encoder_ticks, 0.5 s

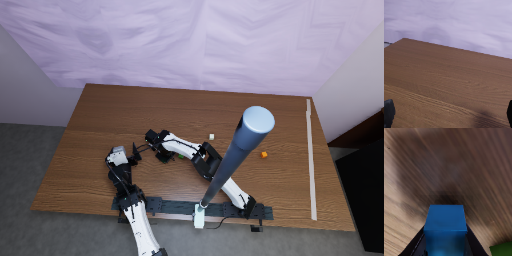R joints 58 140 113 -63 0 3, 247 150 28, 0 0 -100, 82 -57 0, 24. L joints 30 4 4 -8 14 -1, 223 336 206, 95 28 -11, 29 -95 7, 96. Camera -100 18 1009, 49 1 -87, 5 -100 2
2705,3643,3339,1326,2047,2083,24,2385,2093,2095,1963,2203,2032,96

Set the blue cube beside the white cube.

2622,3516,3271,1278,2048,1917,0,2385,2093,2095,1963,2203,2032,96
